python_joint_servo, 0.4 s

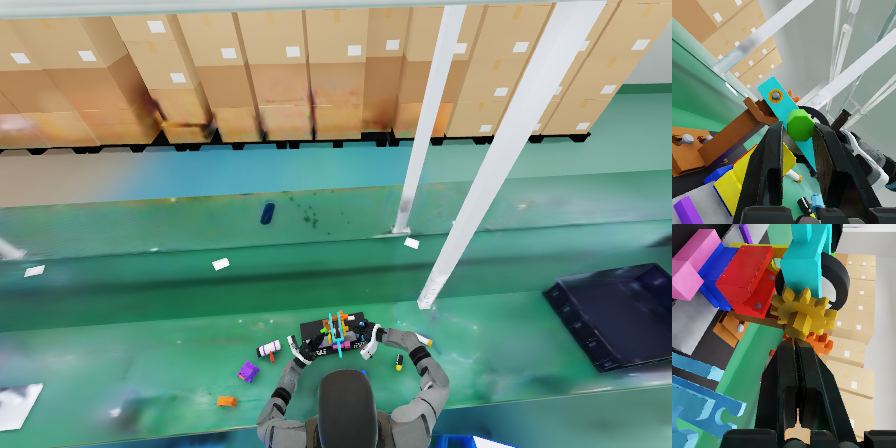R joints -45 -47 42 26 -46 -44 -3, 335 -48 113, 42 84 -34, 13 32 94, 0. L joints -25 28 -37 36 -91 -9 -60, 323 64 113, 65 -68 33, -61 -22 76, 18. Camera -47 25 1129, 66 -4 -75, -7 -100 -1
right.servo_j([-0.789, -0.820, 0.732, 0.451, -0.798, -0.774, -0.059])
right.gripper.move(0.000)
left.servo_j([-0.435, 0.488, -0.651, 0.622, -1.584, -0.153, -1.045])
left.gripper.move(0.018)

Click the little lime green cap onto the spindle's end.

right.servo_j([-0.789, -0.820, 0.732, 0.448, -0.794, -0.781, -0.060])
left.servo_j([-0.444, 0.472, -0.664, 0.614, -1.577, -0.135, -1.037])
left.gripper.move(0.000)
